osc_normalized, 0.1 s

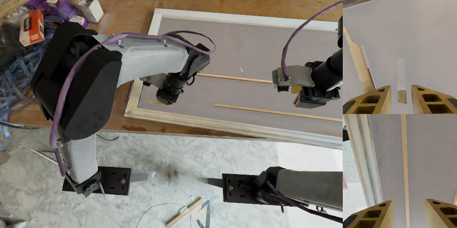R 251 -330 127, -1 1 -100, 100 -10 -1, 32. L 297 52 15, 9 32 -94, 94 -33 -2, 20. Camera 27 -8 545, 35 6 -93, 5 -100 -4

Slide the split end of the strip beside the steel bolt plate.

[0.000, 0.000, 0.000, 0.000, 0.000, 0.000, 0.33, 0.002, 0.000, 0.012, 0.000, 0.000, 0.000, 0.57]
